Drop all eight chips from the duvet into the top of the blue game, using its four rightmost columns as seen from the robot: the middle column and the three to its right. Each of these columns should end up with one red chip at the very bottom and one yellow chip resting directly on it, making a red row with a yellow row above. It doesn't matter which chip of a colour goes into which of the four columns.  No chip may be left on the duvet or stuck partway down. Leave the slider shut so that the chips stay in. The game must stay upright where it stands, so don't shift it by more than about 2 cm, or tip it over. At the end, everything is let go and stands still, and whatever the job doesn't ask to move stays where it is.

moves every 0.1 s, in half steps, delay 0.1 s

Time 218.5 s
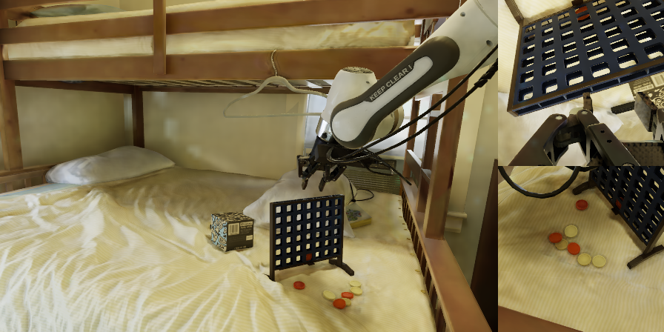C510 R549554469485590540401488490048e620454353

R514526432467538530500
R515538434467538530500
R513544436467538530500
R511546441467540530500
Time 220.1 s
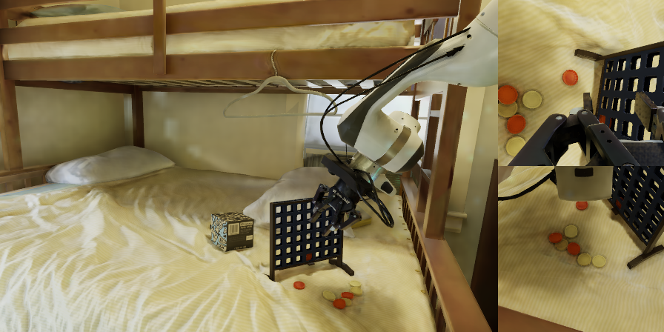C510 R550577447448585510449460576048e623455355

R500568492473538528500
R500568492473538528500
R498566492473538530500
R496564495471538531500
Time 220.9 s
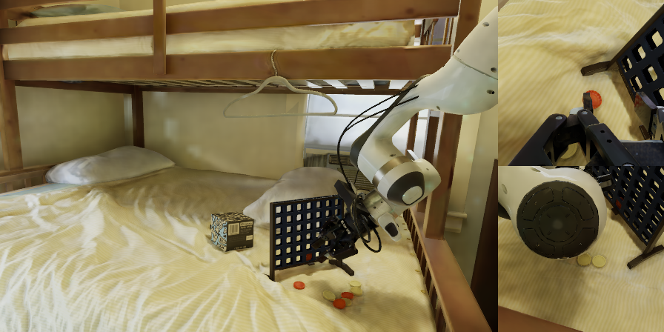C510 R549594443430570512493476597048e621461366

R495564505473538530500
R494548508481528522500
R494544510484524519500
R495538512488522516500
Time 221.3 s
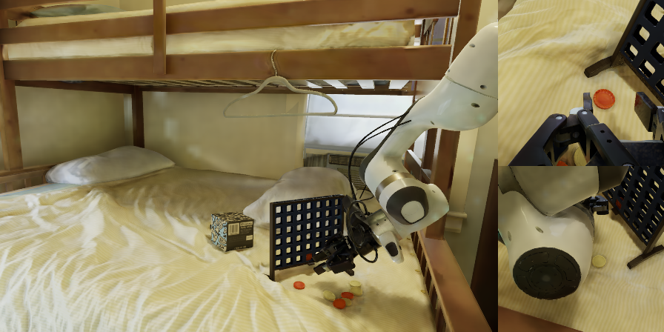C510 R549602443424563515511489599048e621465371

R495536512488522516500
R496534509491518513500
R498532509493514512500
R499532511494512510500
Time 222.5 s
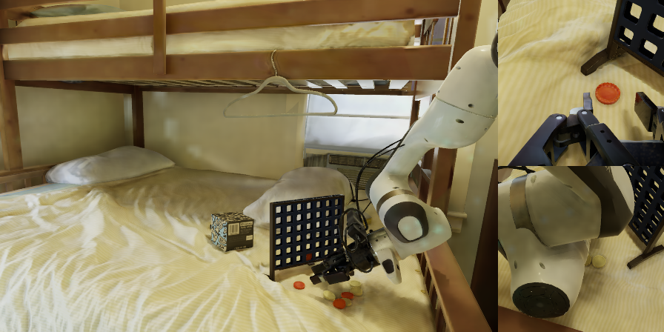C510 R548609443420557520525501597048e620471378

R502510506
R503510503
R501506502
hold
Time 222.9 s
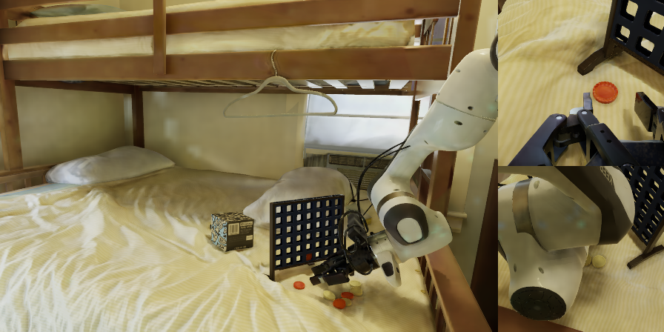C510 R548611444420556522527501596048e621472379

hold
hold
hold
hold
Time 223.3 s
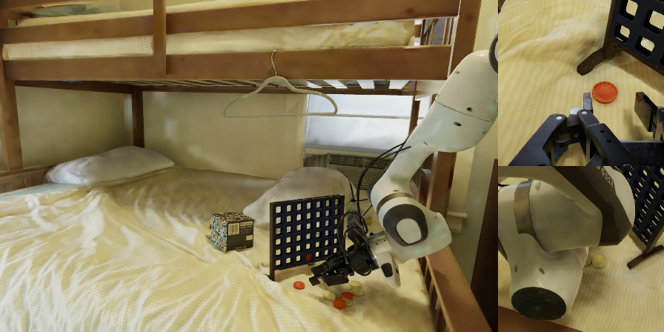C510 R548611445420555522528501596048e621473379

hold
R484506502
R471514506499500498500
R467518507
R465526508
R469532507
R475532507500500494500
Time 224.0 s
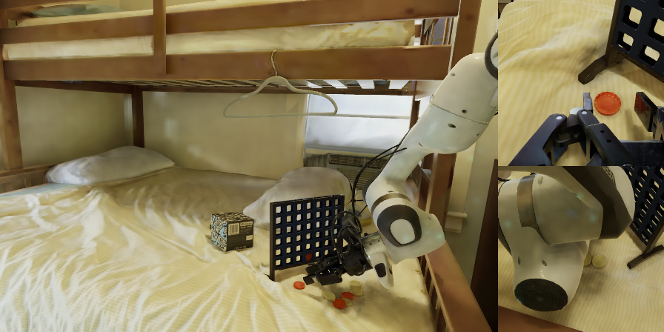C510 R544611445419554522528501596048e620474380

R479530508500500494500
R483530507500500494500
R487528506500500494500
R489528505500500494500
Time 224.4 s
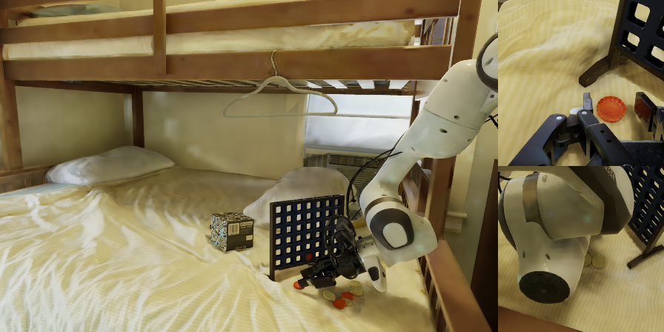C510 R540614446419554522527501596048e618477382

R493526504498500494500
R495526504498500494500
R498520501498500494500
R498516501500500494500
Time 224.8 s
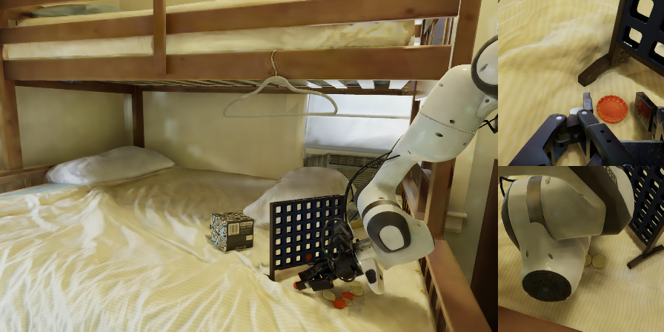C510 R539616446419554522527502596048e617479383

R498514501500500494500
R498510501500500494500
R500510500500500494460
R500510500500500494460
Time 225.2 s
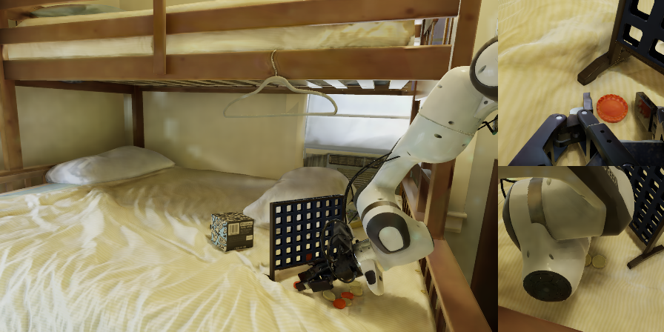C510 R539617447419554522527501596046e617479383

R499510498499500496460
R499508498499500496465
R500506500499500498471
R502506499499500498471
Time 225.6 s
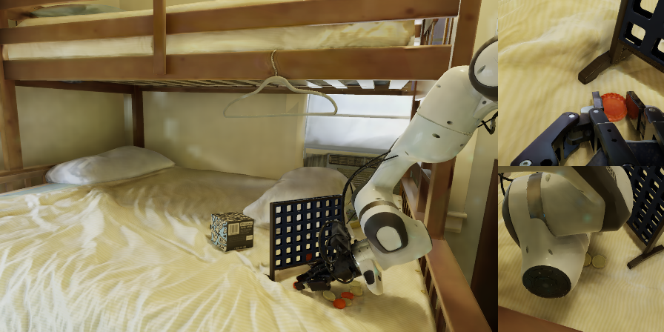C510 R539617447420556522527501596030e616480383

R504506499500500500471
R504506499
R504506499
R504504499
R504504499
R504504499
R504504499
R504504499
R504504499
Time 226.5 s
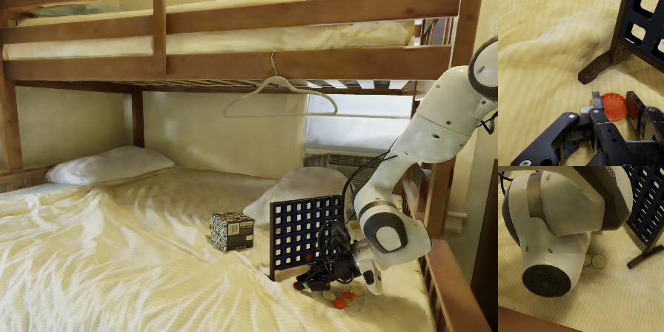C510 R539617447420556522527500596030e616480383

R504504499
R502504499
R502504499
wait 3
R505486495504490493490
R508468492511482489490
R511448487519470480490
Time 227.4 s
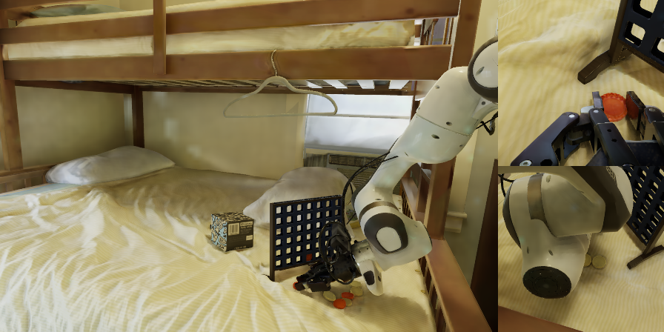C510 R539618447420556522526500597030e616480383

R514430484526464474490
R516412483529460471490
R511396480530458473490
R511386478530458475490
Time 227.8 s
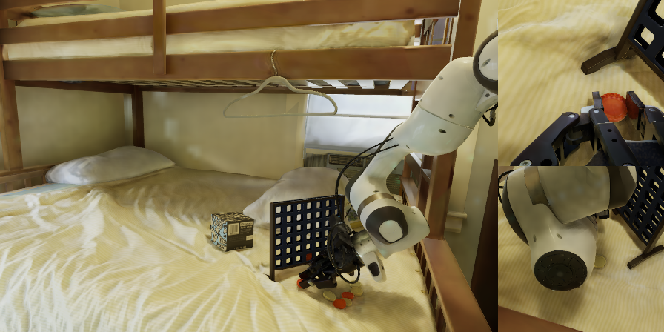C510 R541614446424564515508486599030e616476380

R513382478530458475490
R515384479528460475490
R517386481528460475490
R520388482528460474490
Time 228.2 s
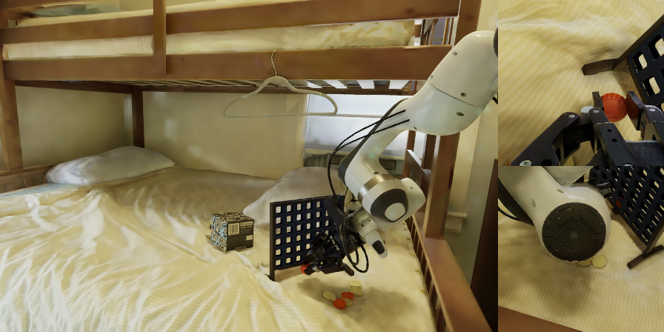C510 R543605446430570511487472595030e616469374

R520390482526460474490
R520392484526462474490
R521392486527462476490
R522394488528462475490
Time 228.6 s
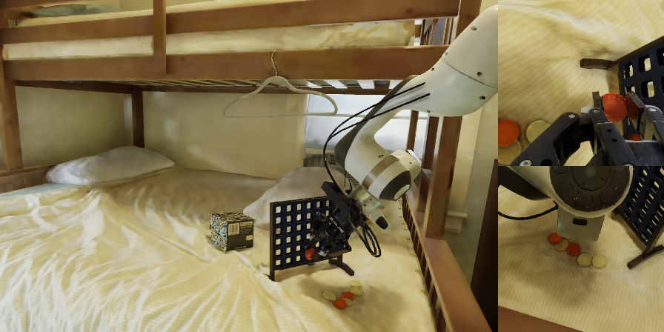C510 R546593447439579507460462583030e618462366

R522396490528462475490
R523398492528462475490
R523398494528462475490
R524400495528462475490
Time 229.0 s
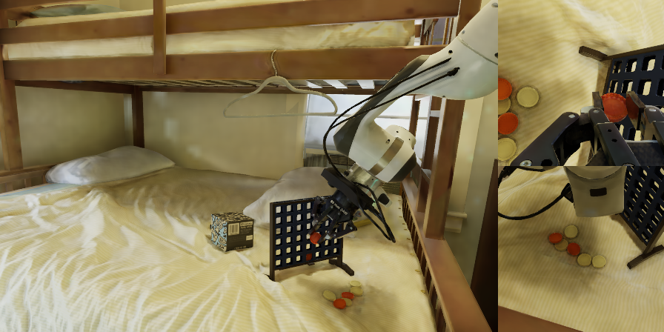C510 R550583449449586508438457566030e620458360

R522402498528462475490
R522402498527462476490
R521404500527462476490
R520406505526462474490
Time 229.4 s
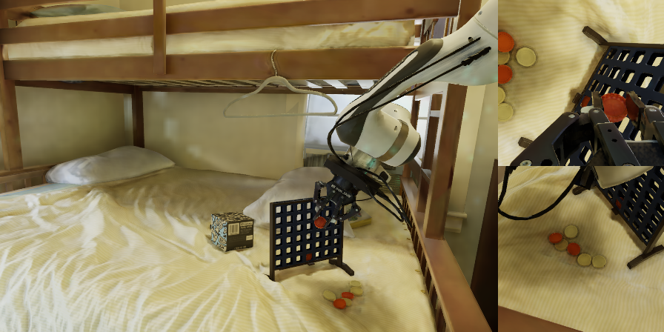C510 R553573453459590512421458544030e623455355

R519406509526462474490
R514408515525462477490
R514410519525462477490
R512414528526460474490
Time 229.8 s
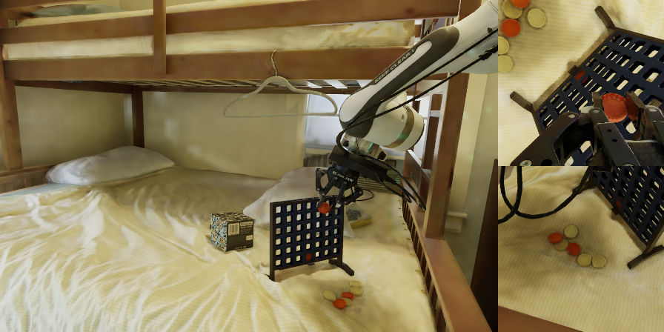C510 R556564457468593519409465521030e625453351

R511418532528458474490
R507424540528456474490
R506430544528456474490
R502446551528456474490
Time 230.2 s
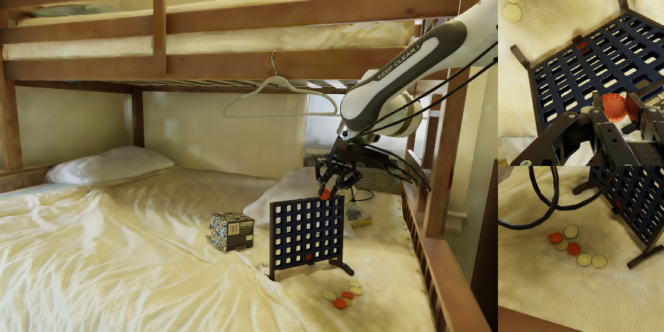C510 R558556464476593527403475498030e625452351

R497460555526460474490
R491474544519470480490
R487490537518474483490
R484496531517478487490
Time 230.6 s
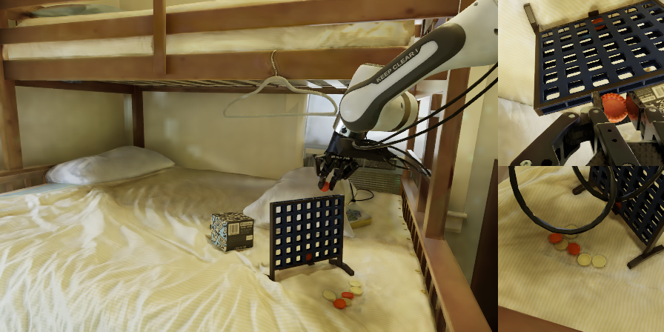C510 R558554471481593533403488478030e624453353

R485498529515480487490
R486496525514484490490
R489488520512488492490
R490484515511490495490
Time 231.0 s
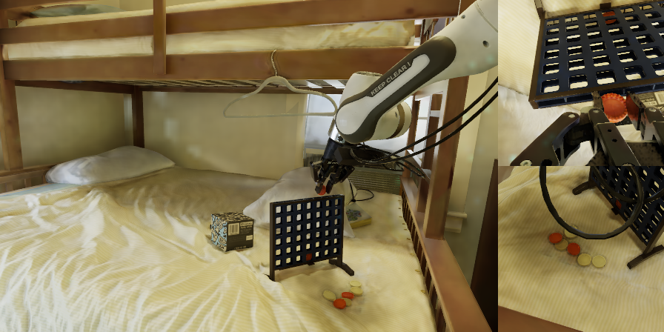C510 R558558474484592536405495469030e622455356

R491484511511490495490
R491486507511490495490
R493488506511490495490
R492486502510490497490
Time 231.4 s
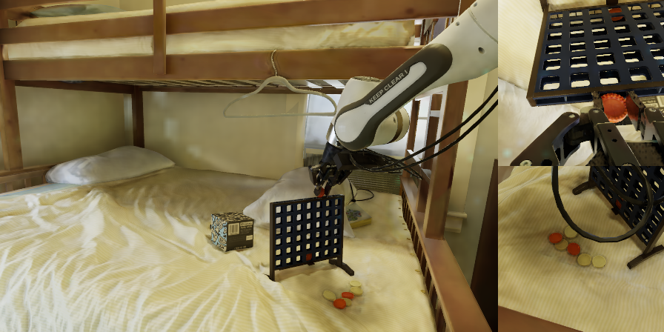C510 R557560475485591538406499466030e621456357

R494482500508494498490
R495476497506496498490
R497474497
R497472497
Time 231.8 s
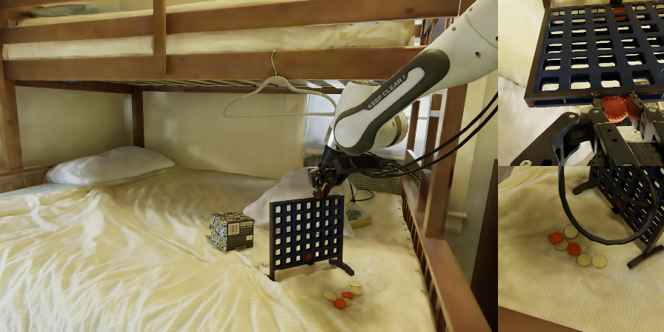C510 R557561476485591539407501463030e620457358

R497472497
R497472497
R498476494
R500480494
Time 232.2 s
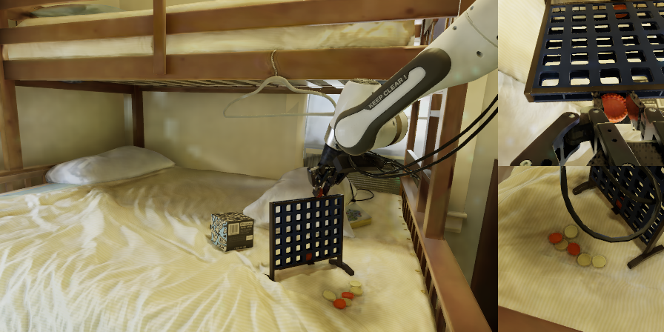C510 R556560476485590541408502462030e620457357

R502490493
R504500491
R504506491
R502508493
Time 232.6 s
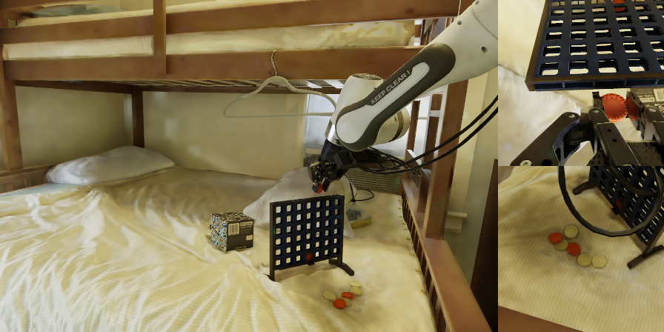C510 R556557476485589542407502462030e621456356

R501504496
hold
hold
hold
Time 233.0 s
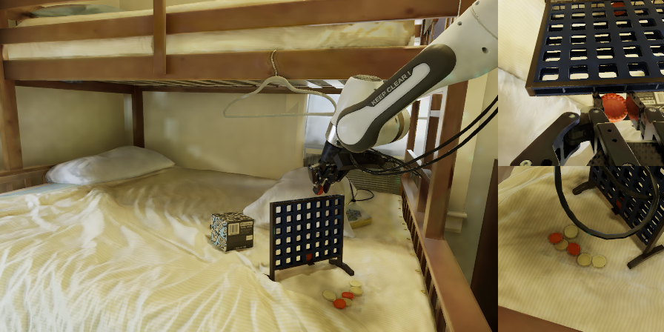C510 R556558476485590541407502463030e621456356

R499504498
R499508498
R499512498
R499516498
R498520501
R499522502
R497518505
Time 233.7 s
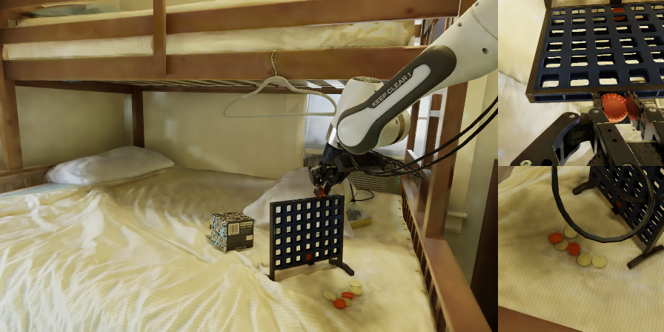C510 R557559475485590540407502463030e621456356

R495514505
R496514507
R496514507
R496514507
R496514507
R495514505
R495514505
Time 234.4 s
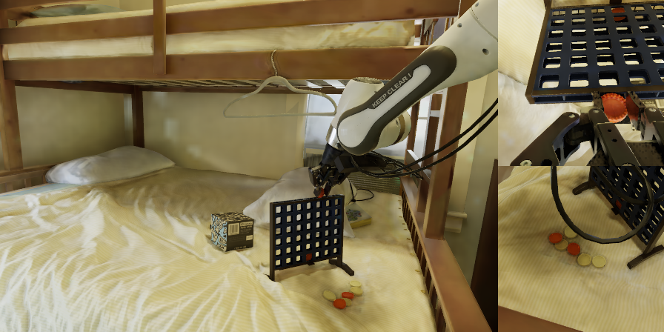C510 R557560475485590541407502463030e621456356

R497514505
R499514504
R499514502
R501514502
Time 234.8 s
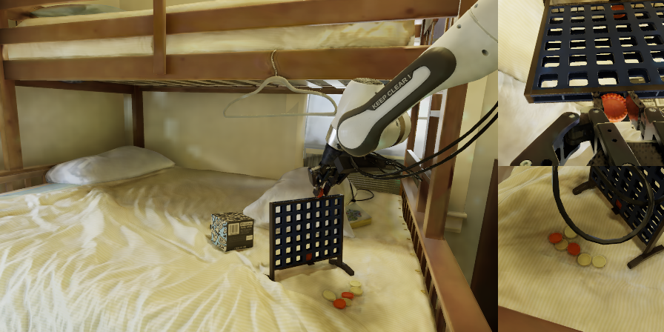C510 R556560475484590542407501462030e621456356

R501514502
R501514502
R501514502
R501514502
R501514502
R501514502
R501500502
R499484502
R499486504
R499486504
R499486504
R499486504
R499486504
R497484505
R497484505
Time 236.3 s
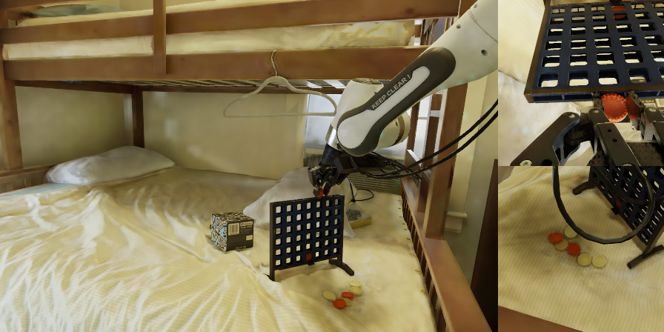C510 R557560475485590541407502463030e621456356

R499488502
R500494500
hold
hold
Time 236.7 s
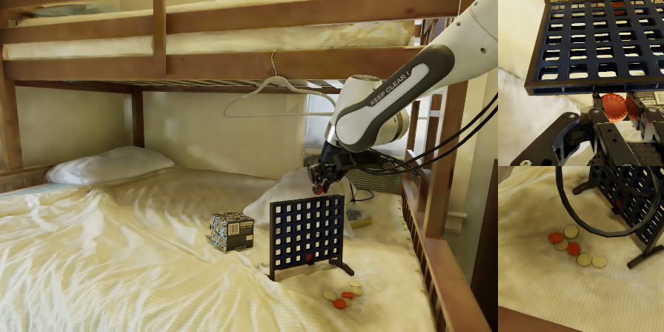C510 R556558476485590541407502463030e621456356

hold
R501504498
R501508498
R501512498
R501518498
R503522497
R503524497
R501518498
R502512499
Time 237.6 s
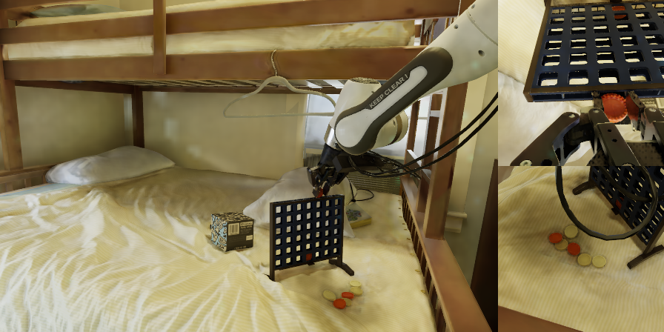C510 R556560476486590540407502463030e620456357

R500508500
R500504500
R500504500
R500504500
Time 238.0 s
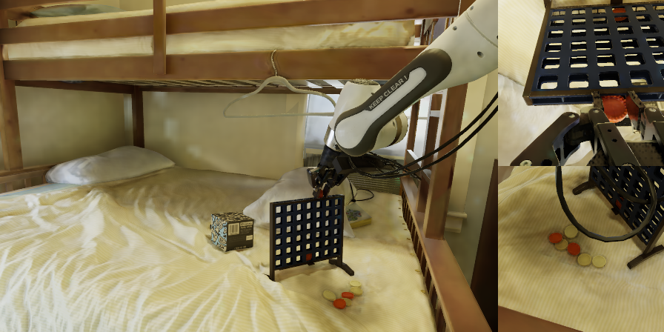C510 R556561475486591540407502463030e620457357

R500504500
hold
hold
hold
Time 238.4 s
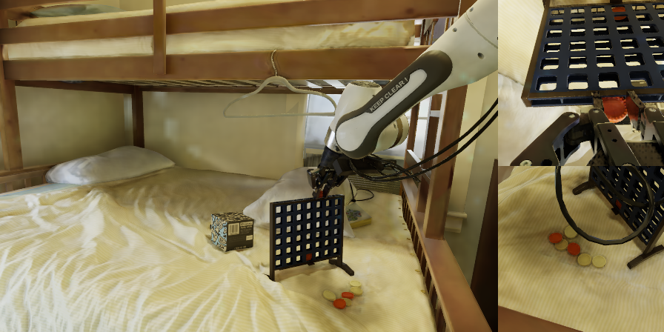C510 R556562475485590541407502462030e620457357

hold
hold
hold
R500498500500500500518
R500498500500500500518
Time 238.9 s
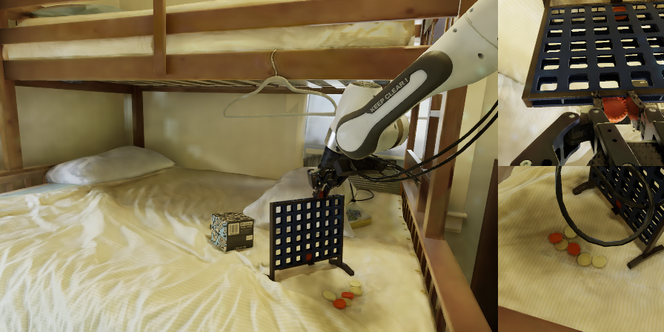C510 R556562476485590541407502462030e620457357

R500498500500500500518
R500498500500500500511
hold
hold
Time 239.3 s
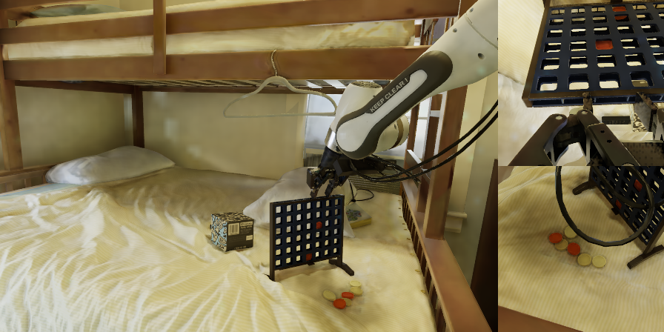C510 R556562476485590541407502462048e620457357

hold
hold
hold
hold
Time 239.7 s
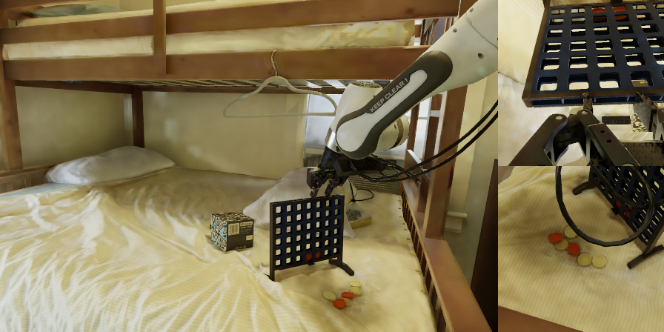C510 R556562476485590541407502462048e620457357

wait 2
R501482498496492493493
R501464496491484484493
R509454481488474472493
R518446466484466465500
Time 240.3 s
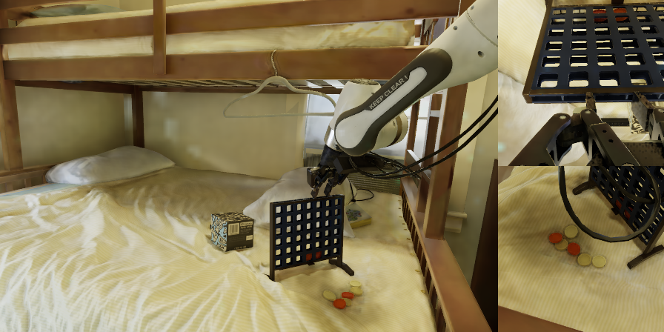C510 R556560475487591539409504459041e620456357

R526468451485462461500
R533490441484460459500
R535518438484460457500
R535534438484460457500
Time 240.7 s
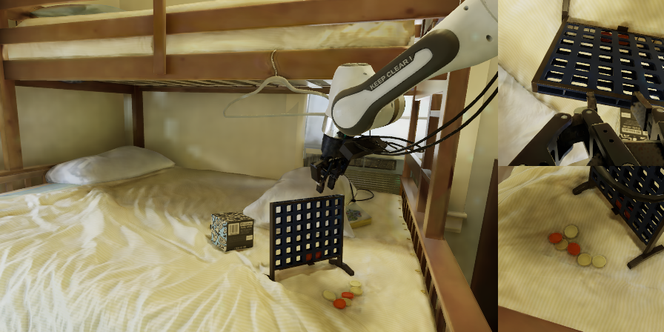C510 R559555469496595530419515444040e622455354

R532546443483460455500
R531550446483458455500
R528558451483458455500
R525562456484458457500
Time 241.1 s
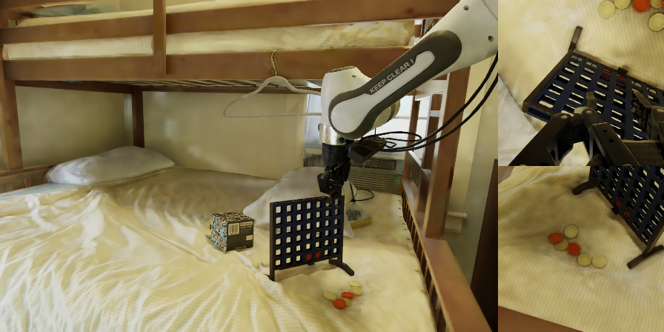C510 R563561460511597523435524428040e621455354

R524566460484460457500
R523568463484460457500
R522568467483460455500
R521568469483460455500
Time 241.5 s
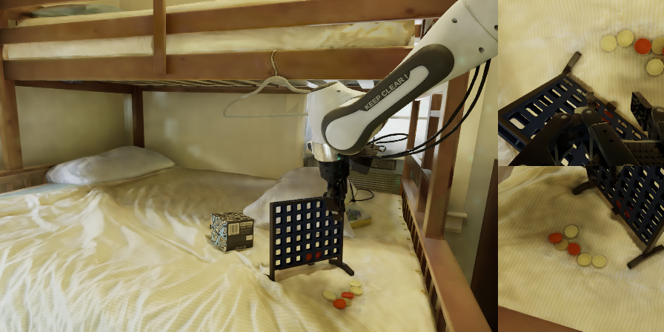C510 R566570453525595518455528415040e617457355

R518566474483460455500
R517566479483460455500
R514566484483458455500
R511566489485458454500
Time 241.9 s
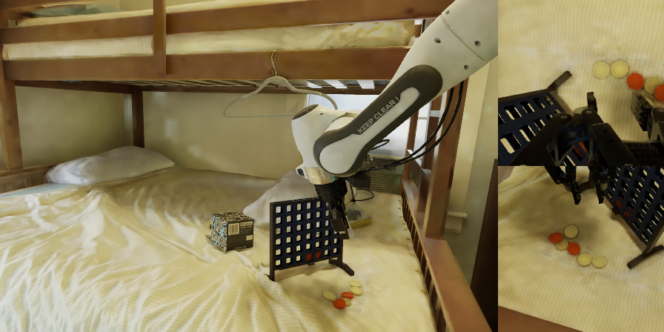C510 R569579447539591517475528407040e612460358

R510566491485460454500
R509566493485460454500
R507568496485460454500
R506568498485460454500
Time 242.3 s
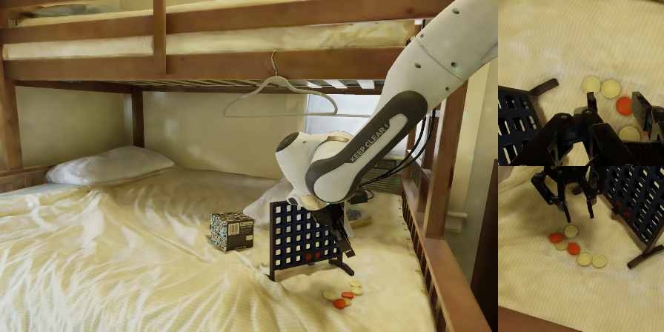C510 R571589443553583518499522403040e606465361

R504568501485460454500
R503564503486462456500
R500546508491470467500
R499540513492476471500
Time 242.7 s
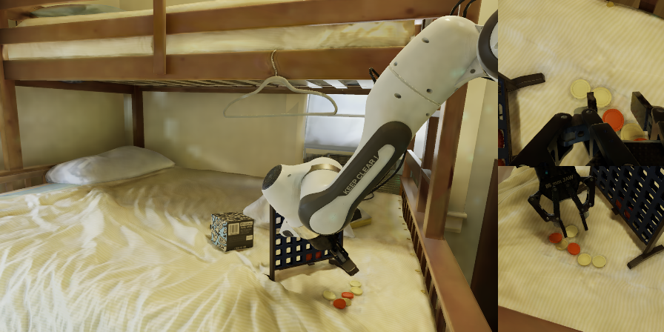C510 R573601439565572523523511403040e597473364

R498530515495478474500
R499526517495480476500
R498524515497484480500
R497518513497486482500
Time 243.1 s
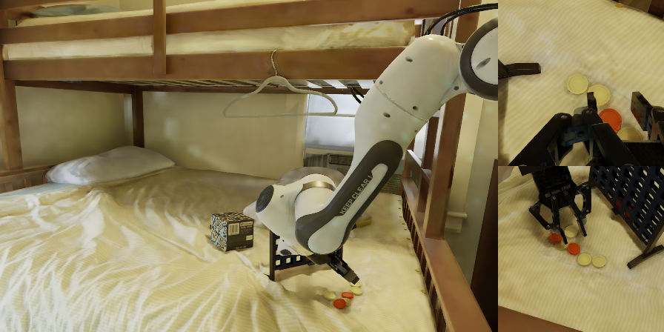C510 R573606439569567527532504405040e593478365

R498514515500488484500
R496512516500488485500
R496512516500488485500
R498514515500488485500
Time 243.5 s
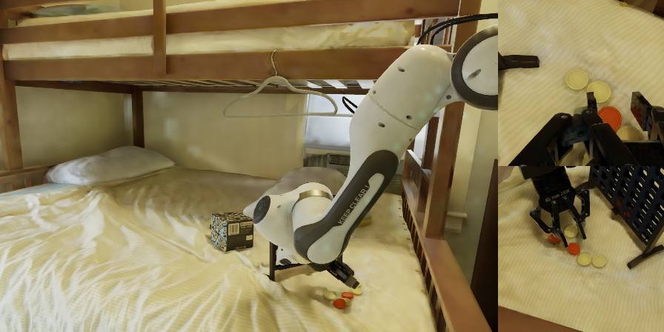C510 R573609439571565528536501407040e591481366

R498510515500490485500
R498506515501492487500
R496500516501494489500
R496496516504494491500
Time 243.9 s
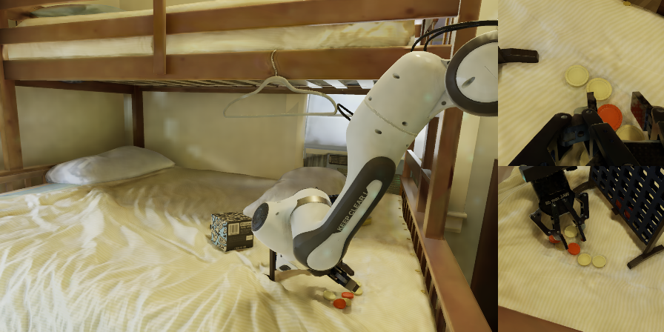C510 R574612439572563529539499408040e590483366

R496494516504494491500
R497494513504494491500
R497496511502496493500
R498500509
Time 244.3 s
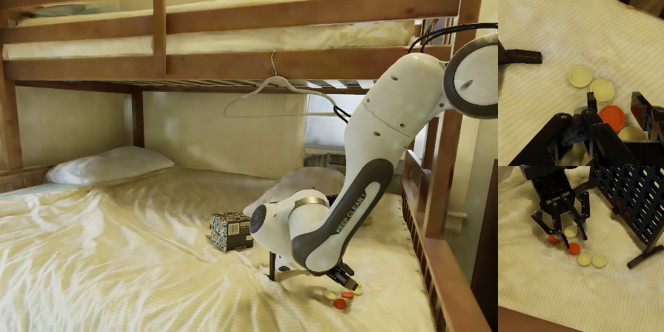C510 R573611440573561531540498409040e589484366

R500500506
R501500504
hold
hold
